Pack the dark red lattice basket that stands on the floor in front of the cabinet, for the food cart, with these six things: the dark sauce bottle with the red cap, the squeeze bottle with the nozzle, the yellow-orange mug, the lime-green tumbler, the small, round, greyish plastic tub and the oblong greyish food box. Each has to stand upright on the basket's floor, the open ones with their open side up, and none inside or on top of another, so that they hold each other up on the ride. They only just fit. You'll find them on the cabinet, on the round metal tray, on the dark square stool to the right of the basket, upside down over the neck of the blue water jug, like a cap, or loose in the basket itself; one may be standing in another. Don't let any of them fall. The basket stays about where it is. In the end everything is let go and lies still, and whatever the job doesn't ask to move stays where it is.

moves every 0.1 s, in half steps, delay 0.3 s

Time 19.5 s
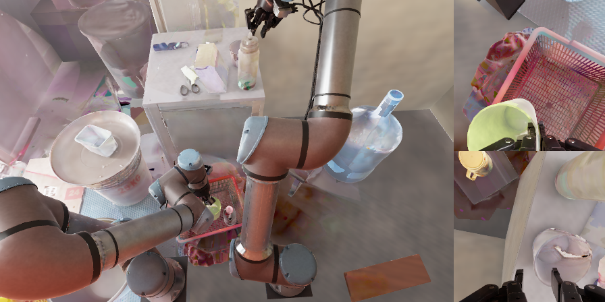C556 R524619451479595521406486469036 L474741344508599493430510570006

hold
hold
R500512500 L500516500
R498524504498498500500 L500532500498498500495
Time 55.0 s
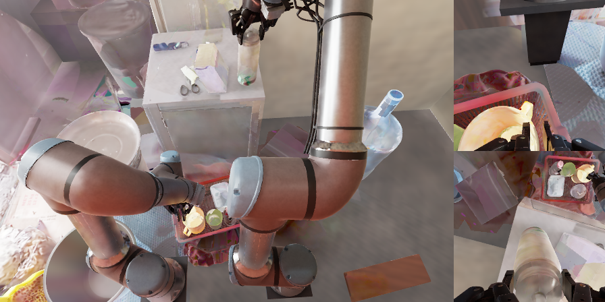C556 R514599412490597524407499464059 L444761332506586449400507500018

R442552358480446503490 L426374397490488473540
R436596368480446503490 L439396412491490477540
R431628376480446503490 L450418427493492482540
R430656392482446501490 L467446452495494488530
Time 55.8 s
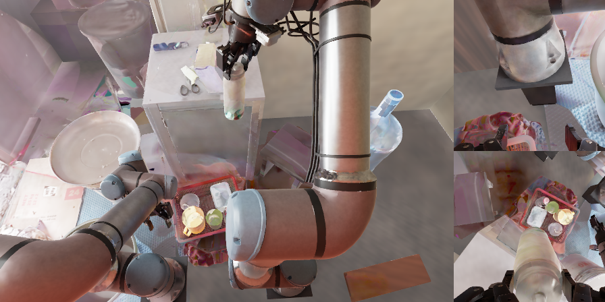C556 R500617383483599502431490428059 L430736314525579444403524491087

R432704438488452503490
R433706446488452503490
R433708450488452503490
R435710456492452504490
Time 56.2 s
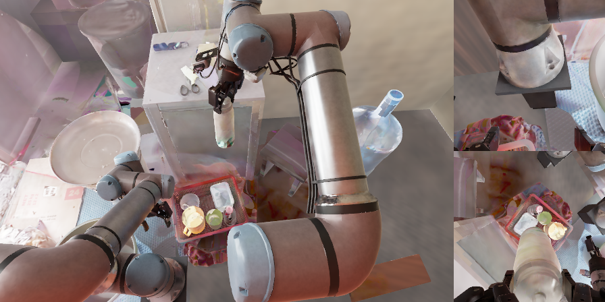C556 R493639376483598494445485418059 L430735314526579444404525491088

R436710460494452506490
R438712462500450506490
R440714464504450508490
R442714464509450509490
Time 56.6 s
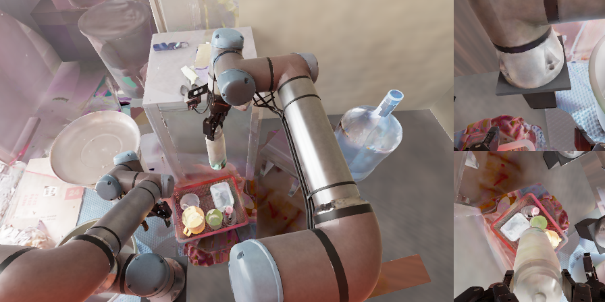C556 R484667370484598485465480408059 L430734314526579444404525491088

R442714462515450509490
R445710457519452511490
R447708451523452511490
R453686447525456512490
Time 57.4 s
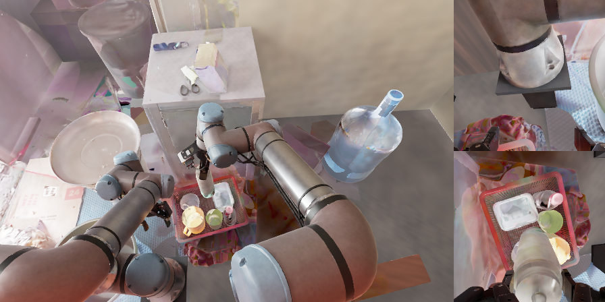C556 R471713360481598491503491400059 L430734314526579444404525491088

R491538483510490505490
R494520492506494502490
R498510498
R498504500
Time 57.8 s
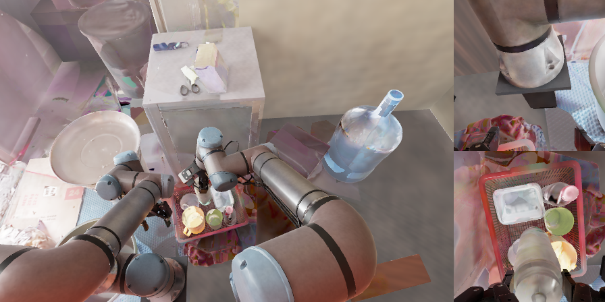C556 R469725356479598497512499401059 L430734314526579444404525491088

hold
hold
hold
hold
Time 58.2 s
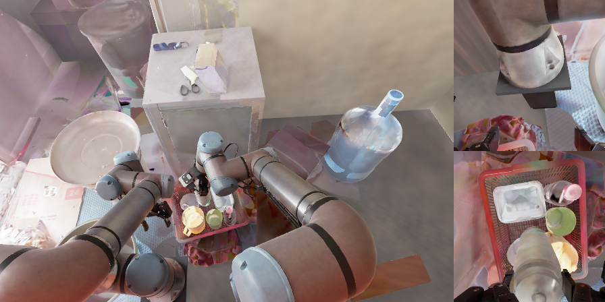C556 R468726355478598498514501401059 L430735314526579444404525491088

hold
R502514502
R506530502498502502490
R508566504
R512598505496502504490
R510628505
R508650502
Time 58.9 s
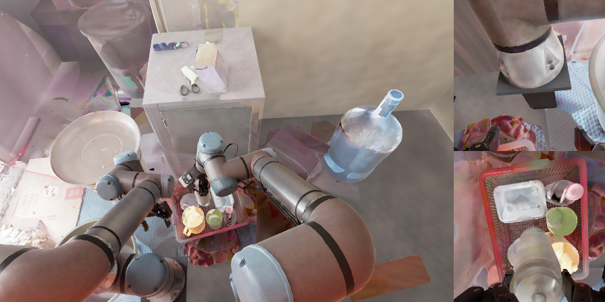C556 R469729355478597497513500401059 L430735314526579444404525491088

R506642500
R504628498
R502602498
R502582498
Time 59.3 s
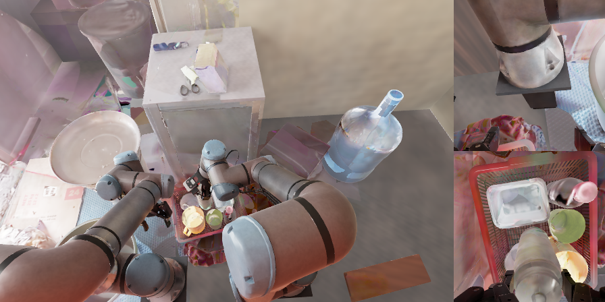C556 R469746356477597496513499401059 L430735314526579444404525491088

R502566498
R502556498
R502538498
R502526498
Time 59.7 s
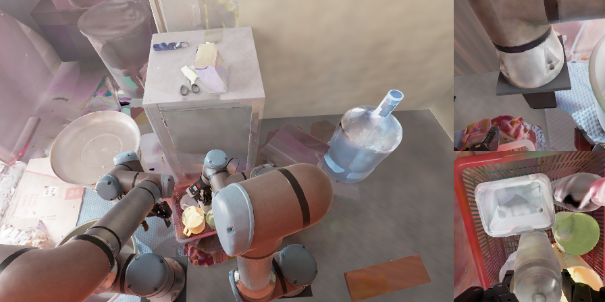C556 R469756356477597496513499401059 L430735314526579444404525491088

R502514498500500500515
R502508500500500500515
R500504500500500500515
R500502500500500500515
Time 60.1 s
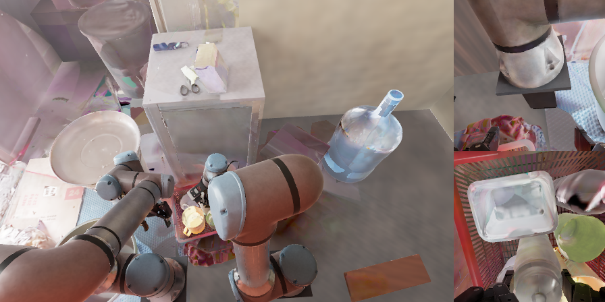C556 R470760356477597496513499401059 L430735314526579444404525491088

R500500500500500500512
hold
hold
hold
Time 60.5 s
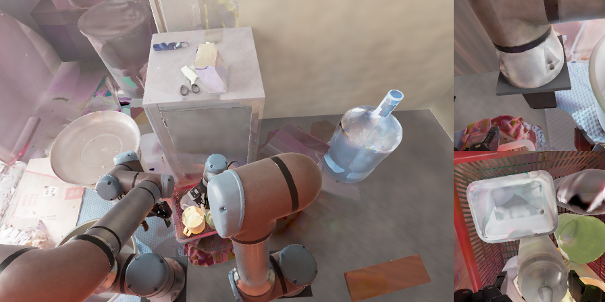C556 R470760356476597496513499401074 L430735314526579444404525491088

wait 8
R500486500
R500472500
R500440500
R500412502
R502398502498500504500
R506394500496498506500
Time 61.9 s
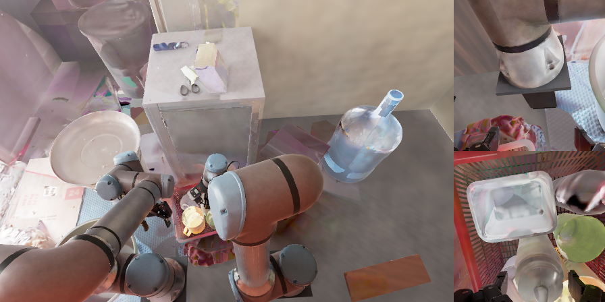C556 R470758355477597496513499401074 L430735314526579444404525491088

R524402499489494515500
R542412499485492523500
R572416496480490535500
R596418496475488543500
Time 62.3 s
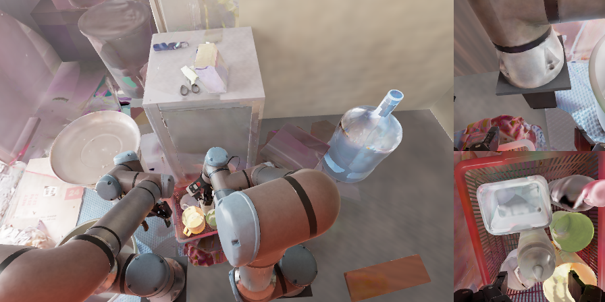C556 R471745355474596494514497401074 L430735314526579444404525491088

R615420493473488548514
R625422490471486550514
R631420488473488552514
R635418490473488554514
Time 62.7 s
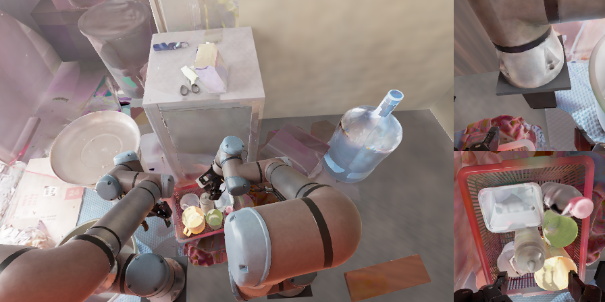C556 R480737355462591484519491402074 L430735314526579444404525491088

R629422490475490551500
R621426489477490549500
R599438492481492541500
R579450493486494533500
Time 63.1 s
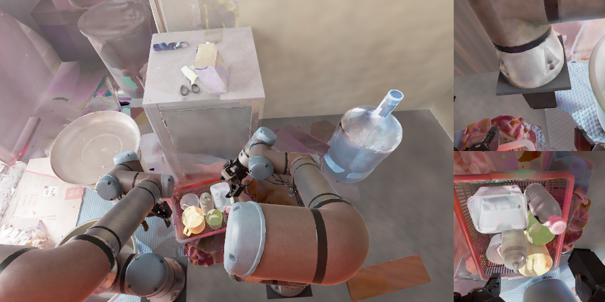C556 R498727353444577470528483406088 L430735314526579444404525491088

R554466495491496523500
R534480498495498514500
R518490499498500508500
R510494501
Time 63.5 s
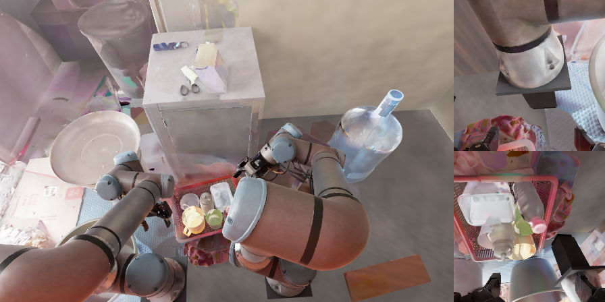C556 R508720352434566463533482408088 L430735314526579444404525491088

R504498500
hold
hold
hold
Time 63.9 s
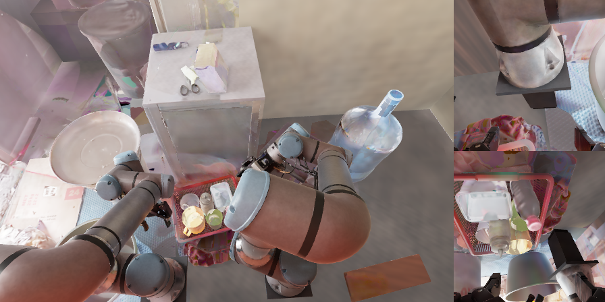C556 R509719352433564463534482408088 L430735314526579444404525491088

hold
hold
hold
hold
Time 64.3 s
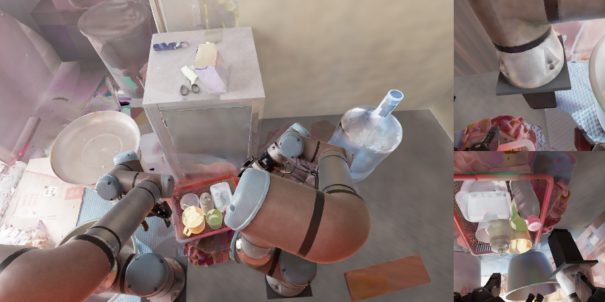C556 R509719352433564463534482408088 L430735314526579444404525491088

hold
hold
hold
hold
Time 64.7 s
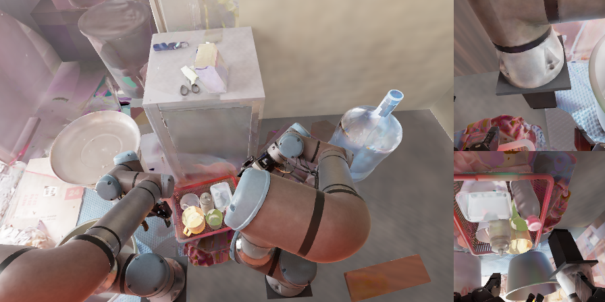C556 R509719352433564463534482408088 L430735314526579444404525491088

hold
hold
hold
hold
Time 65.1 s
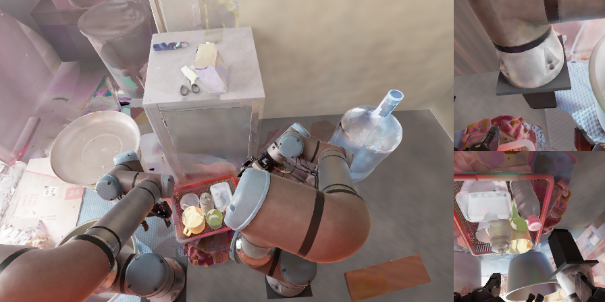C556 R509719352433564463534482408088 L430735314526579444404525491088

done
